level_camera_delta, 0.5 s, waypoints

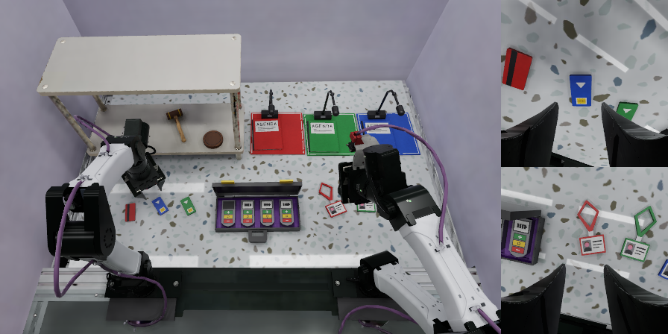R 236 787 383, -18 73 66, 98 5 22, 40. L -315 900 434, -14 98 15, 81 3 58, 49. Camera 964, -2 87 50, 100 2 0

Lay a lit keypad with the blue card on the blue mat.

R444549516509521502510 L502503502488502490500
